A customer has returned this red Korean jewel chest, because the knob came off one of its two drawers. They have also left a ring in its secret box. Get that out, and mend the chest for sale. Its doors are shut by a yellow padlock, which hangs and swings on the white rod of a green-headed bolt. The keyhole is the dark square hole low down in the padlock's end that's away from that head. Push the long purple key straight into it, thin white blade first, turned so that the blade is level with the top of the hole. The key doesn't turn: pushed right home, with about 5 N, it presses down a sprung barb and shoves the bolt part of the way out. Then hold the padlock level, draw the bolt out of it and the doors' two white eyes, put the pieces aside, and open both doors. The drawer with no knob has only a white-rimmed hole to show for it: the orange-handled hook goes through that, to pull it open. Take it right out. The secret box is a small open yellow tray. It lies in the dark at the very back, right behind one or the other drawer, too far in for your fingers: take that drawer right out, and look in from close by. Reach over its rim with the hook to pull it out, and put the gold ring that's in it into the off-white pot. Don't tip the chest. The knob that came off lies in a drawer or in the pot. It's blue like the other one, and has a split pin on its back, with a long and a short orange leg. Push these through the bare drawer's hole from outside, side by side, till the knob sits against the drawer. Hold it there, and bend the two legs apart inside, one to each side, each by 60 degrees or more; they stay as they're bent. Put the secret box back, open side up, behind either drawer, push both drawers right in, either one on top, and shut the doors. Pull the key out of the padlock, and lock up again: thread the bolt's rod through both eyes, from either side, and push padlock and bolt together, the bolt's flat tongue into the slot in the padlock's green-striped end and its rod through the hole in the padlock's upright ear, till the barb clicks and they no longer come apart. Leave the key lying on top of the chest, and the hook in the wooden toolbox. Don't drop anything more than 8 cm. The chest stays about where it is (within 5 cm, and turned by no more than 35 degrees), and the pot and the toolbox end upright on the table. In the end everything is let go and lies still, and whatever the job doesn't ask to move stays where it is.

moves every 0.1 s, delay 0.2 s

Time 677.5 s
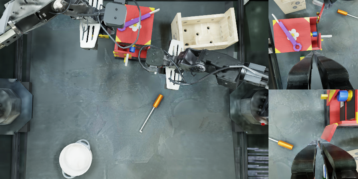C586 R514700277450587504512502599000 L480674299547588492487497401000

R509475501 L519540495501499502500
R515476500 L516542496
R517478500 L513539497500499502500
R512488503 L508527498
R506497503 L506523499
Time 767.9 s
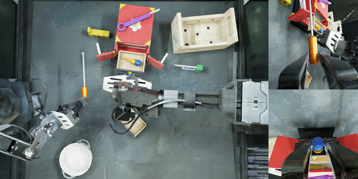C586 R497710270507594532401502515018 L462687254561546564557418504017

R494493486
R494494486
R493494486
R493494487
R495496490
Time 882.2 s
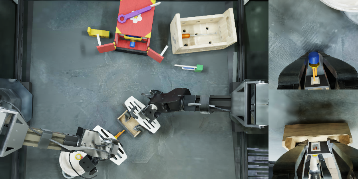C586 R494734237464587466568500427032 L476734220499600499431500572017

R494496499
R494496500
R495496500
R496497500
R497498500
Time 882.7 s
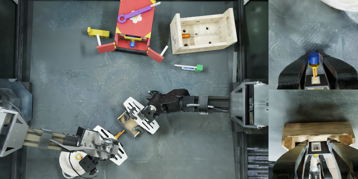C586 R493734236463587466568500427032 L476734220499600499431500572017

hold
hold
L500502500
L499503501
L499502501
hold
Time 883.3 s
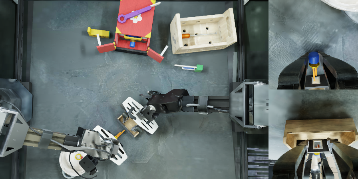C586 R492733236462586466568500427032 L476734220498600499431500572017

hold
hold
hold
hold
hold
hold
hold
hold
hold
L498501500
L498501500
L498501500
hold
hold
hold
hold
hold
hold
hold
hold
hold
L501499500
L500499500
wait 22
L505499503
L507500506
L509500509
L508503511
L508504512
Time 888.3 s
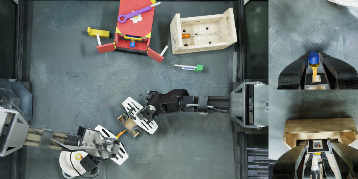C586 R492733236462586466568500427032 L477733221499600499431500572017

L510505513
L511505515
L509506513
L505505508
L504506507
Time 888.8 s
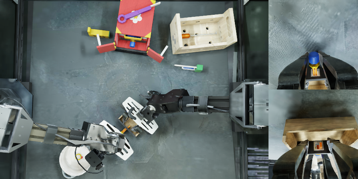C586 R492733236463586466568500427032 L482733225500600498430501572017

L504506507
L504506507
L504506508
L504505508
L504505508
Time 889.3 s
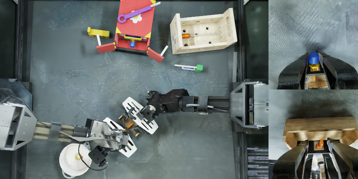C586 R492733236463586466568500427032 L484733227500600498430501572017

L503505507
L503505506
L502505506
L501505506
L500505503
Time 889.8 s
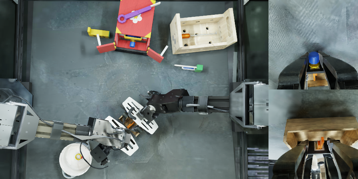C586 R492733236463586466568500427032 L485733229499600499431500572017

L500504503
L500502503
L500502502
L500501502
hold
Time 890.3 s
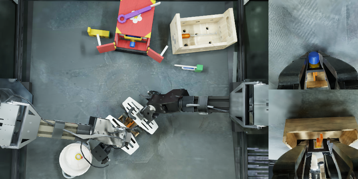C586 R492733236463586466568500427032 L485734229498600499431500572017

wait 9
R503494502
R505487504
R507482506
R508478507
R506484509499501501493 L499500496
R505492510499501501493 L499500495
R504497513500502500487 L498500495
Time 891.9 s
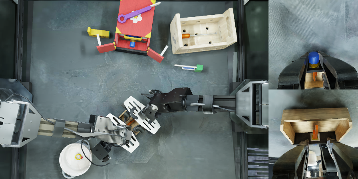C586 R494729237463586465569500427031 L486734231498600499430500571017

R503498515500501500491 L498500495
R503498514500501500487 L499500496
R503498514500501500491 L499500496
R502498514500501500486 L499500496
R503499513500501500491 L499500497
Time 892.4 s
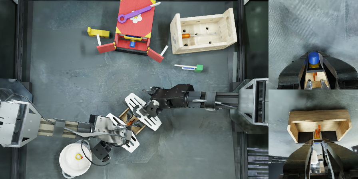C586 R494728240463586465568500427012 L486734231498600499430500571017

R502503510
R502507508
R503509506
R504509505
R504510506
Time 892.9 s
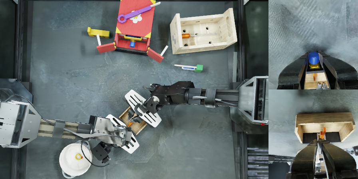C586 R494728242462585465568500427000 L486734230498600499430500572017

R504512506
R504513506
R504512506
R504510505
R504507506
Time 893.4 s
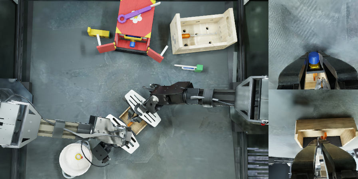C586 R494731242461585465568501427000 L486734230498600499430500572017

R505506506
R504505506
R504505505
R504505506
R503503504
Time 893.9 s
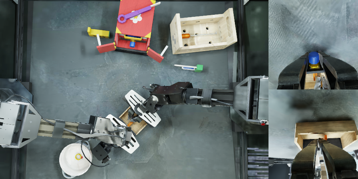C586 R494732242462585465568500427000 L486734230498600499430500572017

R502502503
hold
hold
R504501496
R506500492
R508499487
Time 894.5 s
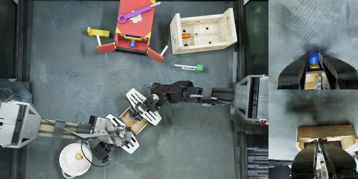C586 R495733243462586465567500426000 L486734230498600499430500572017

R506496485
R505495481
R504494480
R503495482500497501500 L500500502
R501495483 L500500502
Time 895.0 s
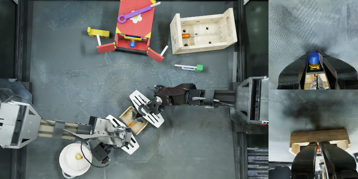C586 R498735242462586466566499425000 L486734229498600499431500572017

R500494484 L500500502
R500494483 L500500503
R499494482 L500500502
R498495482 L500500502
R497495482 L500500502
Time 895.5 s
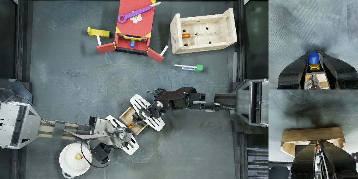C586 R498734238462586466566500425000 L486734229498600499431500572017

R497495484 L501499502
R497494487 L501499502
R497494488
R497494490
R497495491
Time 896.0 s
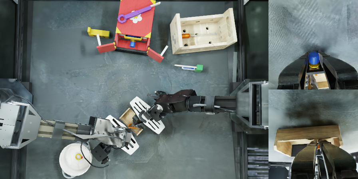C586 R498734236463586466566500425000 L486734229498600499431500572017

R497496494
R498496496
R498496498
R499497499
R499497500
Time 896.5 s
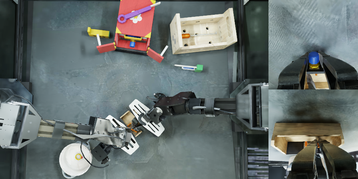C586 R498734234463586466568500426000 L485734229498600499431500572017

hold
hold
R499500502
hold
R499501504
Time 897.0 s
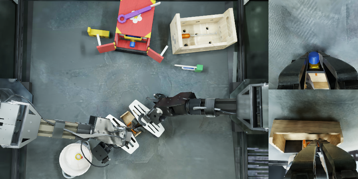C586 R498733233463586465568500427000 L486734230498600499430500572017

R499502507
R498503510
R498503510
R499503508
R499503506
R500504507
R500504507
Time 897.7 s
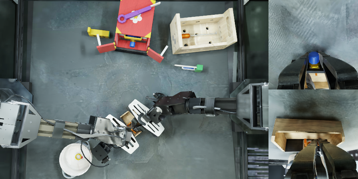C586 R497733234462586465569500427000 L486734230498600499430499572017

R500504507
R500504506
R500504505
R501505503
R501503502
R501502501
hold
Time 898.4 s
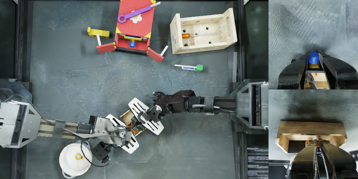C586 R497734235462586465568500427000 L486734230498600499430499572017

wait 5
R498500503
R495500505
R491499507
R490499507
R493499505
R493499504
R491498504
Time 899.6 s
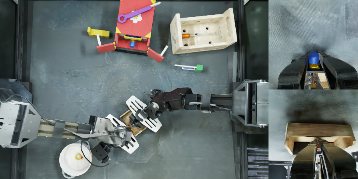C586 R495734237463586465569500427000 L485734230498600499430499572017

R491498504
R489498504
R488498504
R490497504
R493497504
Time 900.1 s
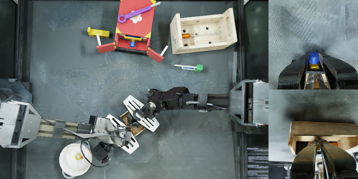C586 R493735238464586464569499428000 L485734230497600499430499572017

R493497503
R493497503
R493497503
R493497503
R493498503
R493498503
R493498503
R499494503
R505491503
R509484504
R511478505
R510474505500501501516
